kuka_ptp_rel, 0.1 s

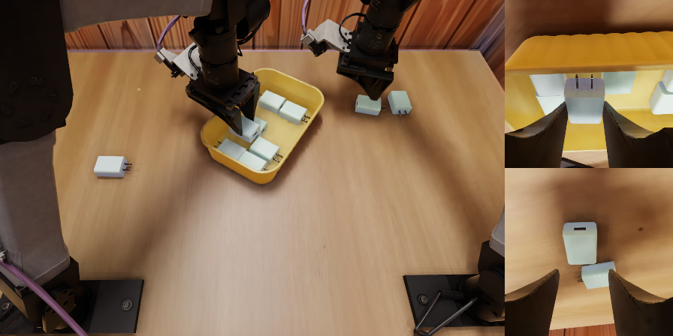R joints 18 124 105 -69 0 -57, 397 -217 64, 3 1 -100, 96 -26 3, 50. L joints -35 118 95 -65 0 -90, 306 51 62, 3 -2 -100, 82 -57 3, 34. Camera -59 40 504, 51 -1 -86, -2 -100 1

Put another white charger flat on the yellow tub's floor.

R: PTP_REL {A1 0.06, A2 0.20, A3 0.37, A4 -0.30, A5 0.12, A6 0.10}
R: GRIP(49.9)
L: PTP_REL {A1 -0.10, A2 -0.06, A3 0.04, A4 0.00, A5 -0.15, A6 0.07}
L: GRIP(21.4)
